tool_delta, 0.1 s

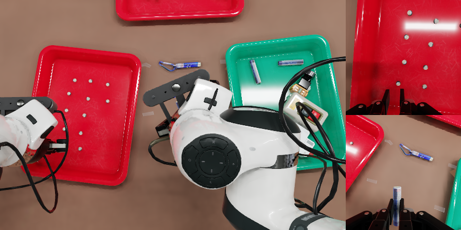R 9 747 105, -9 95 31, 92 -4 39, 13. L -309 813 34, -1 100 0, 100 1 2, 21. Camera 865, -2 99 14, 100 2 0

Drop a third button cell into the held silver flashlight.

R528507513512480467487 L502504525499500502499
